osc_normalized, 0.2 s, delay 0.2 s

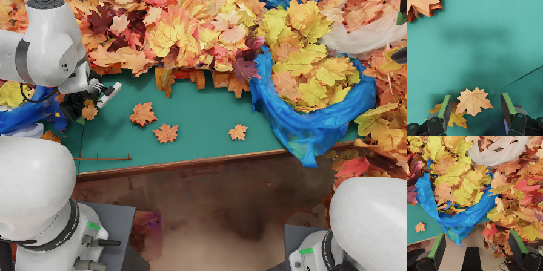R 347 -358 401, 49 -1 -87, 2 -100 2, 86. L 338 361 23, -6 5 -100, -95 31 7, 68. Camera -119 -9 703, 52 3 -85, 11 -99 3

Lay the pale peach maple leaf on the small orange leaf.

[0.000, 0.000, 0.000, 0.000, 0.000, 0.000, -1.00, -0.002, 0.001, -0.003, 0.000, 0.000, 0.000, -0.59]
